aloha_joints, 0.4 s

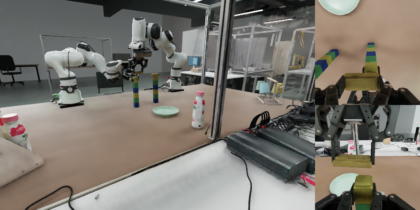R joints -16 -81 104 -150 18 167 84, 324 -111 210, 96 0 -27, 0 -100 0, 32. L joints 100 -51 -137 -54 -39 83 -43, 344 -94 267, -23 5 -97, -5 -100 -4, 63. Camera 1441 -610 386, -81 51 -29, 53 85 0
[1.753, -0.888, -2.387, -0.939, -0.686, 1.446, -0.745, 0.71, -0.282, -1.419, 1.808, -2.625, 0.314, 2.906, 1.463, 0.36]

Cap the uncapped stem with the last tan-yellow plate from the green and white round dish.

[1.710, -0.884, -2.349, -0.998, -0.754, 1.495, -0.759, 0.25, -0.288, -1.393, 1.807, -2.629, 0.312, 2.916, 1.449, 0.01]
